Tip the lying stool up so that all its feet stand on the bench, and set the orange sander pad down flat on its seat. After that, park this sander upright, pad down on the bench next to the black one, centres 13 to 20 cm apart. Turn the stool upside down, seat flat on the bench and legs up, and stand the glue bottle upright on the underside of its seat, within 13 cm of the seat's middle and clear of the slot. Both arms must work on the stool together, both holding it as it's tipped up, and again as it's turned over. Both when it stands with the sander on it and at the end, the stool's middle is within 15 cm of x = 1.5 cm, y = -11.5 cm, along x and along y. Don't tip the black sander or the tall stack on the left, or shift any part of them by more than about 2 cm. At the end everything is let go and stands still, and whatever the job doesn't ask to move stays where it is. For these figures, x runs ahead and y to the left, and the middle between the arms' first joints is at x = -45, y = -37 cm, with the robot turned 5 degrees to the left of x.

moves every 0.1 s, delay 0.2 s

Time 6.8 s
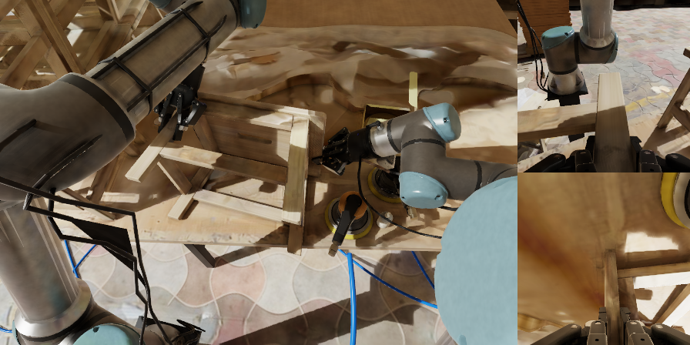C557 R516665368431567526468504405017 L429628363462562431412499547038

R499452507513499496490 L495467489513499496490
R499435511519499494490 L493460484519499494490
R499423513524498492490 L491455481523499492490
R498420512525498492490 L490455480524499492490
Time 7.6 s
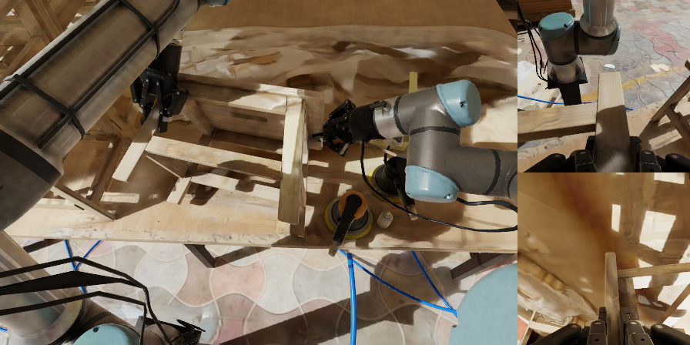C557 R515642371435564541471528409017 L427613358469579447411495545038

R496479505519499494490 L493510486519498495490
R496484504519499495490 L493515487518499495490
R496486503519499495490 L494518488518499495490
R495485503520498494490 L494519488519499495490
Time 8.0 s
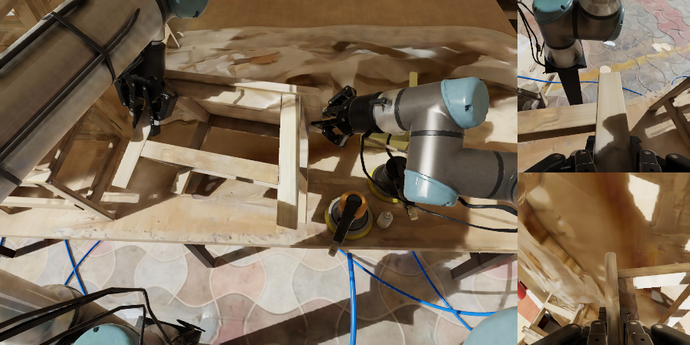C557 R515633373438560550474545414017 L425612354474588461410493543038

R495484502521498494490 L494520488520499494490
R495484502520498494490 L494518489519499494490
R494481500521498494490 L494517490520499494490
R494479500521498494490 L494516490521499494490
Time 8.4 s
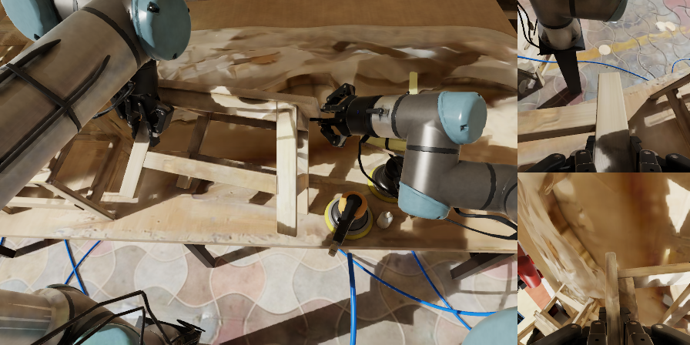C557 R514630374440554559477559422017 L423617351478594475409490541038

R494479499521498494490 L495515491521498494490
R493480498521499494490 L495517492521498494490
R493481497521499494490 L495518493522498494490
R493482497521499494490 L495519493522498494490
